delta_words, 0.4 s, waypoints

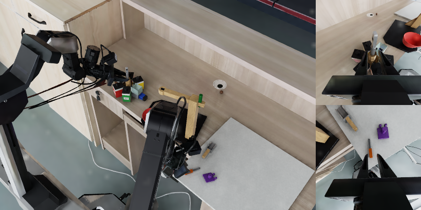R 105 1018 586, 56 82 14, 27 -2 -96, 23. L -141 977 1017, 92 38 11, 12 0 -99, 27. Camera 1073, 0 75 66, 100 0 0

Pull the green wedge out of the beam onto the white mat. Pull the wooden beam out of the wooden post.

R up 95 away 48 tipaway 5 ccw 2 tipright 13 open 1 L left 47 up 36 near 24 tipaway 12 cw 8 tipright 2 open 1
